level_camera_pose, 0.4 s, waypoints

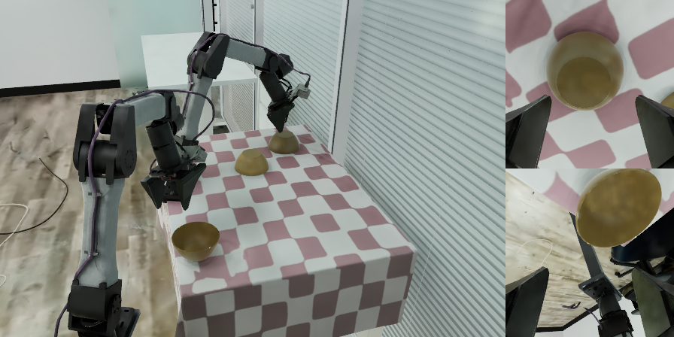R -197 593 852, 24 96 -14, 84 -28 -47, 86. L 111 624 1398, 50 86 -12, -23 -1 -97, 87. Camera 725, 0 50 86, 100 0 0
R451648463524596486584472453086 L528656600550586488477499403087

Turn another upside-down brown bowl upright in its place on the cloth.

R451648463524596486584472453087 L529663601550586488478499402087
